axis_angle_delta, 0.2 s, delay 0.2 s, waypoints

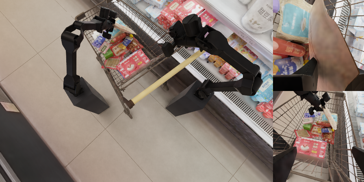R 215 -125 481, 46 60 -66, 79 -61 0, 85. L 513 199 185, 60 -27 -75, 68 -32 66, 12. Camera -225 16 1149, 24 0 -97, 3 -100 1

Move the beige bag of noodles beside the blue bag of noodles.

right position: 0.0 0.0 0.0; rotation: 0.85 -0.15 -0.50 0.1
left position: 0.5 0.2 -0.2; rotation: -0.44 -0.06 0.89 0.6; gripper: 0.0
